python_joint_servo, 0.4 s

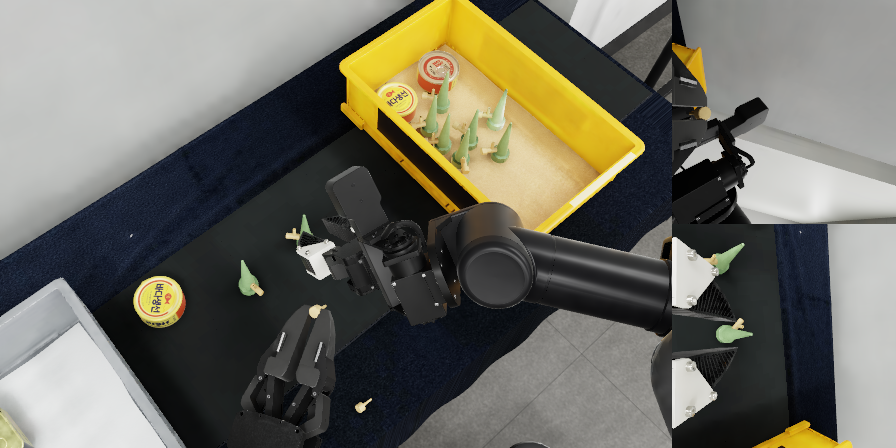R joints -20 -12 39 -88 -59 35 -57, 572 -66 106, 66 -7 -75, -11 -99 0, 31. L joints 12 21 -11 -93 36 -8 -52, 407 70 324, 54 -83 17, -82 -47 31, 12. Camera 172 233 1117, 35 -29 -89, -64 -77 0
right.servo_j([-0.351, -0.201, 0.678, -1.536, -1.022, 0.611, -1.002])
right.gripper.move(0.031)
left.servo_j([0.201, 0.367, -0.187, -1.624, 0.632, -0.147, -0.914])
left.gripper.move(0.012)

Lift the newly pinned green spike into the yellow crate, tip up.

right.servo_j([-0.385, -0.226, 0.743, -1.503, -1.058, 0.547, -1.006])
right.gripper.move(0.032)
left.servo_j([0.142, 0.333, -0.206, -1.554, 0.802, -0.107, -1.027])
left.gripper.move(0.000)
